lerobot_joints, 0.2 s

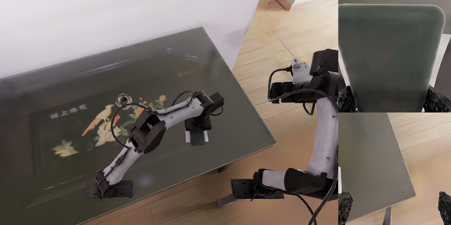R joints -13 76 100 -85 -6 -12, 272 -352 309, 47 1 -88, 1 -100 -1, 94. L joints -55 138 118 -70 0 -58, 268 -72 24, 0 0 -100, 5 -100 0, 67. Camera -127 43 932, 47 1 -88, 0 -100 -2
{"right_j1.pos": -13.1, "right_j2.pos": 76.4, "right_j3.pos": 99.6, "right_j4.pos": -85.1, "right_j5.pos": -6.3, "right_j6.pos": -11.9, "right_grip.pos": 100, "left_j1.pos": -55.3, "left_j2.pos": 137.8, "left_j3.pos": 118.0, "left_j4.pos": -70.0, "left_j5.pos": 0.1, "left_j6.pos": -58.2, "left_grip.pos": 71}

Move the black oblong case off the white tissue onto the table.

{"right_j1.pos": -13.1, "right_j2.pos": 76.4, "right_j3.pos": 99.6, "right_j4.pos": -85.1, "right_j5.pos": -6.3, "right_j6.pos": -11.9, "right_grip.pos": 100, "left_j1.pos": -55.2, "left_j2.pos": 136.7, "left_j3.pos": 119.2, "left_j4.pos": -72.1, "left_j5.pos": 0.2, "left_j6.pos": -58.1, "left_grip.pos": 63}
